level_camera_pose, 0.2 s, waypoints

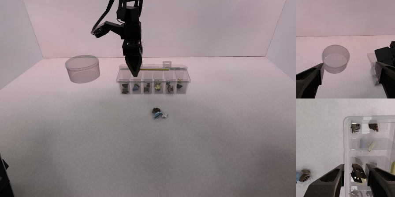R -41 242 494, 0 100 2, 0 -2 100, 26. L -254 1 373, 13 42 90, 99 -10 -10, 69. Camera 337, -1 59 81, 100 1 0
R490560373500600502500498600026 L437500343513542590599490490069

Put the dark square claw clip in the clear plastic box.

R490566378500600500501500600019 L437500343513542590599491490069
